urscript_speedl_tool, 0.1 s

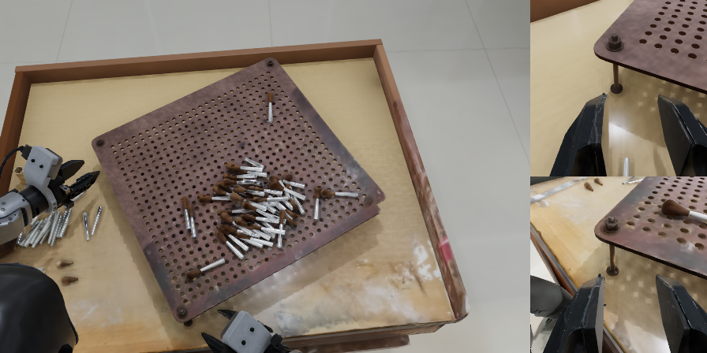R -76 736 177, -78 35 52, 55 -3 84, 35. L -329 737 460, 52 36 78, 83 0 -55, 35. Camera 788, 0 86 52, 100 0 0

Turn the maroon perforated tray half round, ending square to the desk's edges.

speedl(in_tool([0.005, -0.018, 0.010, 0.04, 0.02, -0.02]), a=5) # right
rq_move(140) # right
speedl(in_tool([0.001, -0.018, 0.008, 0.04, 0.00, -0.01]), a=5) # left
rq_move(140) # left
